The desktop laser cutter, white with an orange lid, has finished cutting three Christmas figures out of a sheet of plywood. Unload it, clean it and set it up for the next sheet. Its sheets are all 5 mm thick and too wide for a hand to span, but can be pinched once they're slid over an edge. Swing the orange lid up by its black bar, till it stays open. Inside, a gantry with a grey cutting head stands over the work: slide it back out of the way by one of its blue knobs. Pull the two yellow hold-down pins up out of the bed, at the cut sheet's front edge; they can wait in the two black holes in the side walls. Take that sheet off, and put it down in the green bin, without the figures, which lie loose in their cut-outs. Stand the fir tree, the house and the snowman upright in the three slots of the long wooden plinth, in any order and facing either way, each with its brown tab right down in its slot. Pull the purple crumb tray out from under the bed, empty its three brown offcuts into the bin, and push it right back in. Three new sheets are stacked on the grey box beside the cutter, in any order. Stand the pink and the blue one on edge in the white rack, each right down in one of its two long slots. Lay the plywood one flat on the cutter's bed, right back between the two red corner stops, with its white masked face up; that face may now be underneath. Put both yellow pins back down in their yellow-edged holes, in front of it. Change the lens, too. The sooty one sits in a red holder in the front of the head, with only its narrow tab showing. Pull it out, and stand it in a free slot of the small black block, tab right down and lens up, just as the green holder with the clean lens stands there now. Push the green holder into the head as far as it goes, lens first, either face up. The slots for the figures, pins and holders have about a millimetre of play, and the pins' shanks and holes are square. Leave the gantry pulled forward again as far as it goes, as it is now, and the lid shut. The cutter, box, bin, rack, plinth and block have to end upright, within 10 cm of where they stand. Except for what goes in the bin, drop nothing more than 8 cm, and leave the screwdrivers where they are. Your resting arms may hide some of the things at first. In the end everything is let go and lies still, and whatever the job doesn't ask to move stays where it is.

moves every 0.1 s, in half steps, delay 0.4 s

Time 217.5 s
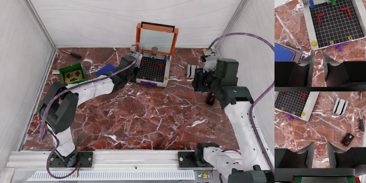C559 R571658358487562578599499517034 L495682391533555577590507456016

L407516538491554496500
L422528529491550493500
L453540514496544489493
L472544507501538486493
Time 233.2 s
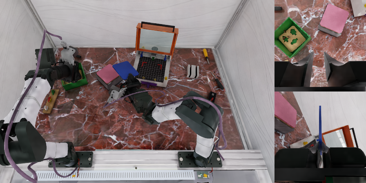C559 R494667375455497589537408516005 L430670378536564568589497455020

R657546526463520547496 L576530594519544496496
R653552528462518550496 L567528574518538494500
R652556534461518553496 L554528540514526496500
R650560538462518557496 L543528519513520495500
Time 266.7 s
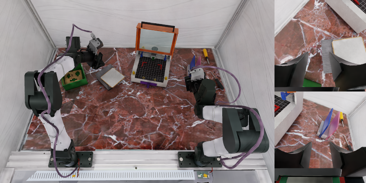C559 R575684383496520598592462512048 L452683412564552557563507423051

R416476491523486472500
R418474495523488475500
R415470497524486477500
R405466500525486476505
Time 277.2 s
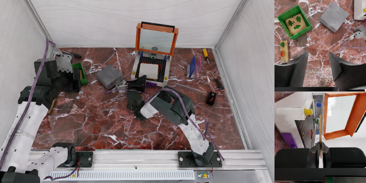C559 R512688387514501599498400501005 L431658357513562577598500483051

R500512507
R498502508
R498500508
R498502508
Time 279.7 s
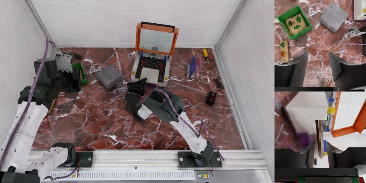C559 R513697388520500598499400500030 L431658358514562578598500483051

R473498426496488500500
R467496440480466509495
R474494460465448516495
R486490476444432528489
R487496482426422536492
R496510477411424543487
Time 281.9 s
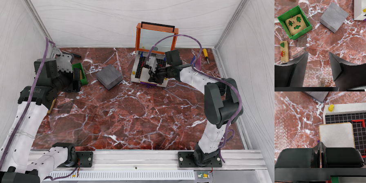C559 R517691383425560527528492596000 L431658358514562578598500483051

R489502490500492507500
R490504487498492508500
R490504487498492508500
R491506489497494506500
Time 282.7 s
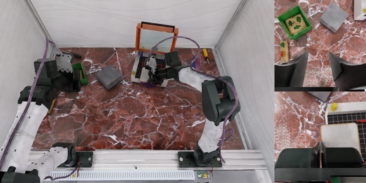C559 R516693382422558524526495596000 L431658358514562578598500483051

hold
hold
R500500500500500500540
R500500500500500500540
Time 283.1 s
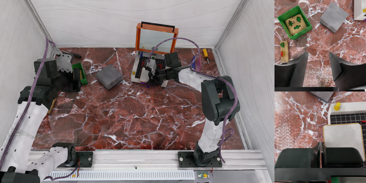C559 R516694381421557522525497597000 L431658358514562578598500483051

R500500500500500500540
R501500502502500499540
R501500502502500499540
R501500502502500499533
R501500502500500500511
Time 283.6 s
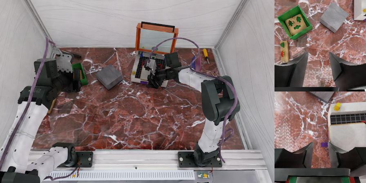C559 R515694381421557522525497597040 L431658358514562578598500483051

R501500502500500500506
R503500505
R503500505
R503500505
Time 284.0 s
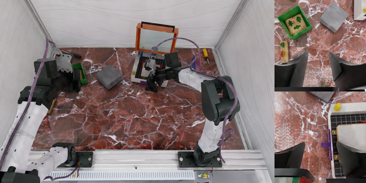C559 R515694381420557521524498597085 L431658358514562578598500483051

R503500505
R503500505
R503500505
R503500505
R503500505
R503500505
R503500505
R503500505
R503500505
R503500505
R503500505
R502500503
R502500503
R500498504502500499471 L517494513507510496500
R500498504502500499471 L534486526513522495500
R498498501500500500479 L566484549520532491492
R491494493 L597482571528542488492
R489474493503496505500 L633490589529548486490
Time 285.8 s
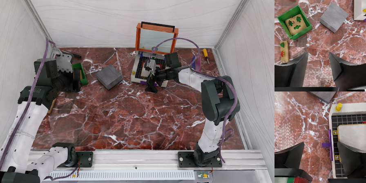C559 R515694381421557521524498597084 L431658358514562578598500483051

R490456494507496505500 L653496598530550485495
R492430502514502508500 L664506601528550484494
R496406509520506511500 L666504602528548484500
R518398522522526515492 L667498604529548483500
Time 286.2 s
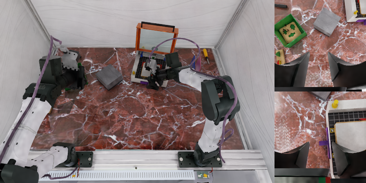C559 R517695382422558523526496596059 L440658363525557578595499470044

R539404531522544517492 L670486604533548481500
R577428532515570526482 L665486600535550480500
R604450532508586533487 L659492590535552480500
R609460529506588538483 L631508574531550482493
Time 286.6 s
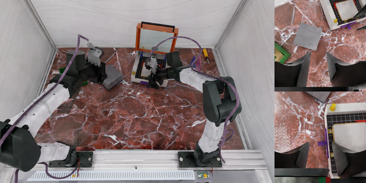C559 R517690383422556527527492596059 L463666377546553571585497447038

R603454530511584542492 L609520559529548483493
R580462525513568539493 L573532541525538483494
R563474516515554533500 L548538530521530485500
R537498511511534523500 L529534518516520488500
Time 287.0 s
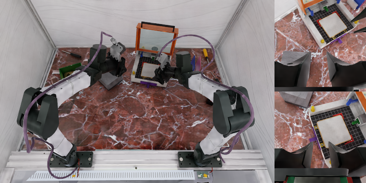C559 R526683387428549549550488586040 L485670390562545564573497431038

R517518502509518516500 L513532511513512490500
R505530497506508510500 L504536502508508493500
R500548493500504507500 L499546494502506496500
R501540490496502505500 L497542490
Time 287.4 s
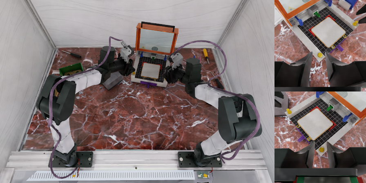C559 R540682390445539574579495561031 L497681398574539554559499420030

R501520490 L496532489
R500502493 L497518490
R500498493503502505500 L497510490
R500500493 L496512489
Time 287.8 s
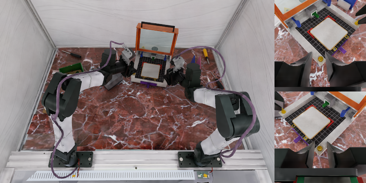C559 R543686390448535578583497556031 L500685400577534553556501417030

R499502491 L494514490
R499502491 L496512489
R500498496 L497504495
R499494498
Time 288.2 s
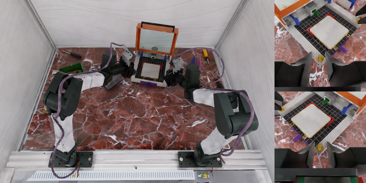C559 R543689390448535578583498556031 L500688400577535553556501417030

R500494500 L497498502
R502496499 L495500503
R502496499 L495502503
R500496500 L497502502
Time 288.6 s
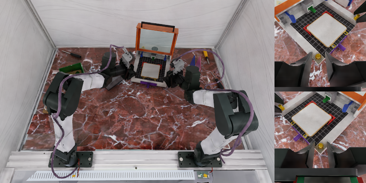C559 R543690389448535578583499555031 L500689398579535551554500416030

R500496500
R500494500
R500496500
hold
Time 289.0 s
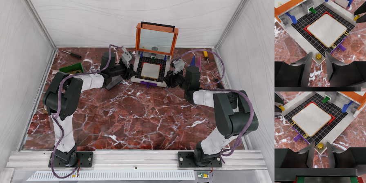C559 R543690389449534579584500555031 L499689398579534551554500416030

hold
hold
hold
R500502500499500498469 L500502500500500500470
R500502500499500498469 L500502500500500500470
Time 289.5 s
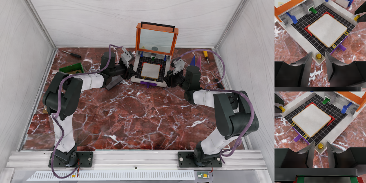C559 R543689389449534579584499555031 L499689398579534551554500416030

R500502500499500498481 L500502500500500500481
R500502500500500500492 L500502500500500500492
R500502500500500500492 L500502500500500500492
R500500500500500500492 L500502500500500500492
R500488500503500501492 L500488500502500499492
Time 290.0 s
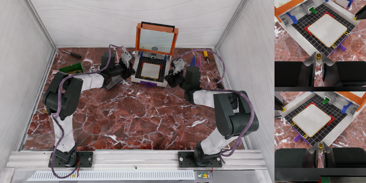C559 R543689389448534579584499555009 L499689398579534551554500416009

R500474500507500500492 L500474500505500497492
R500456500510500501492 L500458500508500498492
R500444500513500502492 L500442500511500496492
R500448500513500502492 L500432500513500495492
R498456501513500502492 L499420498515500494492
R501476502505500501492 L497426499513498495492
R503490501503502501492 L497438499511498496492
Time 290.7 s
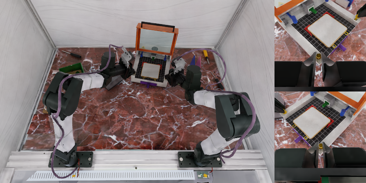C559 R543685389449531580584498555009 L499689398579534551554500416009

R485502502495502499492 L513454495506496499492
R468510500490504499492 L530468487500496500492
R438510504486502499492 L557472478497496502492
R410504509486500499492 L582472470495498503492
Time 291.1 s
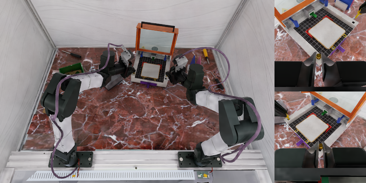C559 R543679389449526582584496554009 L499685398580531552554502416009

R412504517488500500492 L589474471
R429520518491500501492 L599480463495508496492
R465546511488502500492 L592496460495514491492
R483554507490502499492 L588510456494520490492
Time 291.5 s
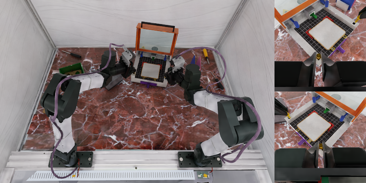C559 R538680389450530581584496554009 L500685398577533554557503418009

R491534508 L566514462492518491492
R488516507 L527494491498506492492
R488506507 L510482501499500491492
R487506505 L508482502500500493492
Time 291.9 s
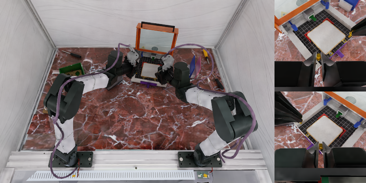C559 R529683389448534579583498556009 L508685396575536556558505419009

R489506504 L509482504500500493492
R489508504 L506482503500500493492
R490508503 L506482503500500493492
R492504502 L506484503
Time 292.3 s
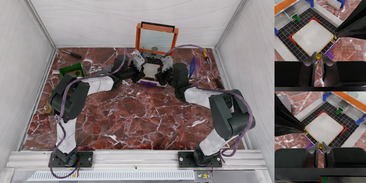C559 R529685390449535579583498555009 L513688392578537550553503415009

R494498501 L505486504
R497494502 L502490503
R498496501 L502492503
L502492503
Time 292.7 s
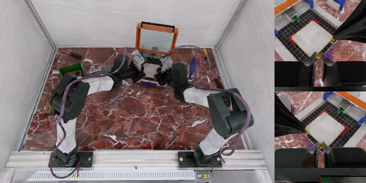C559 R528686390449535578583498555009 L514688392579536550553501415009

L500492504
L500494504
L500494504
L499496503
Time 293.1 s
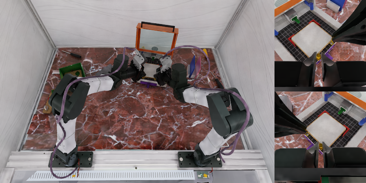C559 R527686390448535578583499555009 L514687392579535550553500415009

hold
hold
hold
R501504502498500501492
R500512500497500499492 L494500501
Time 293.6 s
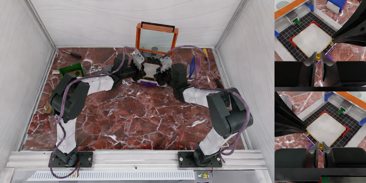C559 R527686390448535578583499555009 L514686392579534550553500415009

R500520500495500499492 L494500501
R503528501494500497492 L496500500
R502530499492500498492
R502528499492500498492
R502522499495500499492
R502520499
R502518499
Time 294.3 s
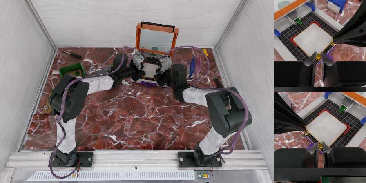C559 R527688390449536578583499555009 L514686393579534551554500416009

R503514498
R503512498
R502512496
R502512496
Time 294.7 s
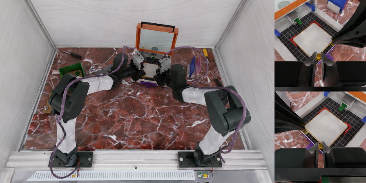C559 R527690390449537578583499555009 L514686393579534551554500416009

R502510496
R502510496
R501508497
R501508497
R501508497
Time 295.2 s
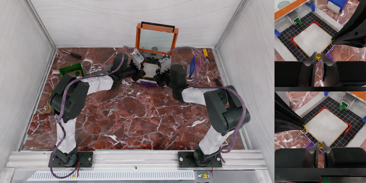C559 R527691390449537578583500555009 L514686393579534551554500416009

R501506497
R501506497
R500504496
R500504496
R500504496
R501504497
R501504497
R500504496
R498504497
R501504497
R501504497
R501504497497500499520
R501504497497500499520
R501502497497500499518
R499488505
R498474508509500504500 L500508500
R498460508512500505500 L500514500497500502492
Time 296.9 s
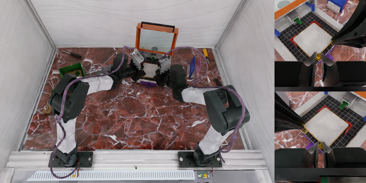C559 R527691390449538577583500555010 L514686393579534550554500416009

R498440508517502506500 L500522500
R498418508523500507500 L498526501495500503492
R498408508524502509500 L501532502495500503492
R499408510526502508500 L500538500493500504492
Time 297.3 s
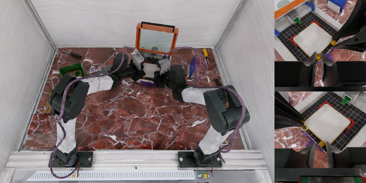C559 R527693389449541576583501556028 L513686393579534550554500416009

R498430508520502507500 L500538500493500504492
R501452509515502505500 L501538502493500504492
R501462509512502505500 L500538500493500504492
R501462509512502505500 L501536502493500504492
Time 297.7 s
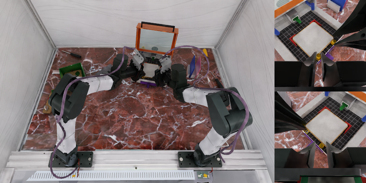C559 R527689389449538577583500556028 L513687393579535550554500416009

R500462507512502505500 L501536502495500503492
R500462507512502505500 L501536502495500503492
R500462507512502505500 L501532502495500503492
R501468509511502503500 L501524502
R500478507509502504500 L500524500
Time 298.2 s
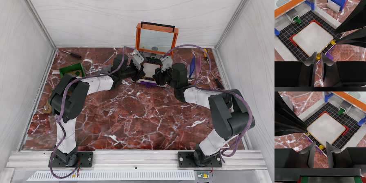C559 R527685389448535578583499555028 L513687393579535550554500416009

R500488507505502501500 L497524499496498505492
R501494506 L495522499494498506492
L495522499494498506492
L493522500494498506492
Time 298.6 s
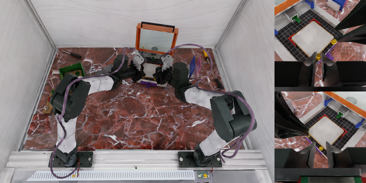C559 R527682390448532579583498555028 L514688393579535550553500415009

L494522497494498506492
L493520495494498506492
L491518493494498506492
L491518493494498506492
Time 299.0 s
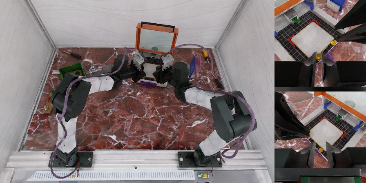C559 R527680390448530580583498555028 L514688393580534549552500415009

L491518493494498506492
L493516495494498506492
L493516495496498505492
L493516495495498503492
L493516495495496503492
L493514495495496503492
L493514495495498503492
R499504498 L493514495495498503492
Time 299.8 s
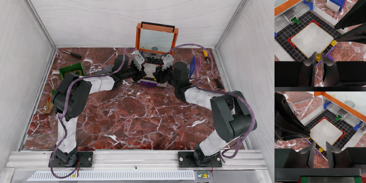C559 R527680390448530580583498555028 L515689393580534549552500414009

R499504498 L493514495495498503492
R502504499 L493512495495498503492
R502504499 L493512495495500503492
L493512495494500501492
R499504498 L493512495494500501492
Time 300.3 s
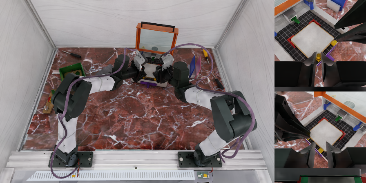C559 R527680391448529580583498555028 L515689393580534550552501415009

R499504498 L493512495494500501492
R499504498 L493512495494500501492
R499504498 L493512495
L493512495
L493512495
L493506495
L491498496496498500492
L491492496
L491486496497498499492
L490480494499498498492
L488474495
L490476494
L490476494
L491476496
L491476496
L494476497
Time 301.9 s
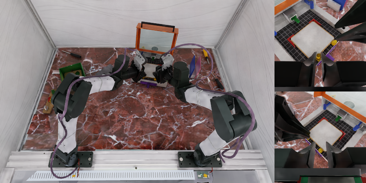C559 R527680391448529580583498555028 L515689393579535550553501415009

L494476497
L495478499
L497478499
L500478500504500495492
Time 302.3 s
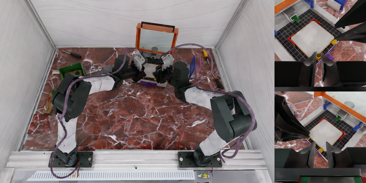C559 R527680391448529580583498555028 L514689393579536550553501415009

L501478502504500495492
L501478502504500495492
L505478504504502495492
L505480504504502495492
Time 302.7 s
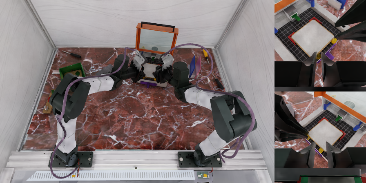C559 R527680391448529580583498555028 L513689392578537551554501416009

L503480505506502494492
L503480505504500495492
L503482505504500495492
L503484505504500495492
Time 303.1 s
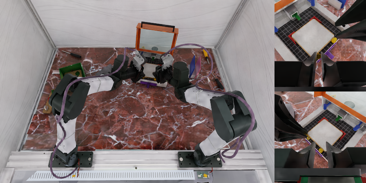C559 R527680391448530580583498555028 L513689392578537551555501416009

L503484505504500495492
L505484504504500495492
L505486504504500495492
L505486504505500497492
L505486504505502497492
L505486504505502497492
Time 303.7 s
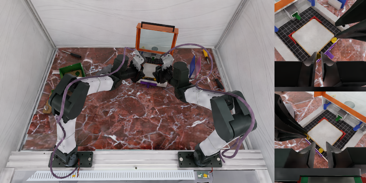C559 R527680391448530580583498555028 L513688392578537551555500416009

L505486504505502497492
L505488504505500497492
L505488504505500497492
L505488504505500497492
L505488504505500497492
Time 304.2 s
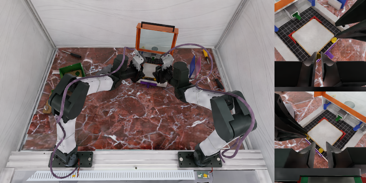C559 R527680391448530580583498555028 L512688392578537551555499416009

L505488504505500497492
L505488504
L509488504
L514486504
L514486504
L514486504
L514486504
L514486504
L510486506
L509486507
L509486504
L509488504
L508490502
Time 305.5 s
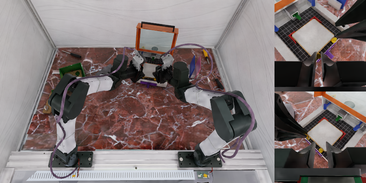C559 R527680391448530580583498555028 L512688392578537551555499416009

L508492502
L504498500
hold
L501506497
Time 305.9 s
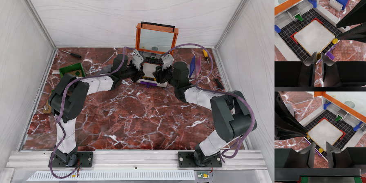C559 R527680391448530580583498555028 L512688393577536552556500417009

L501504497
L501504497
L499504498
L499506498
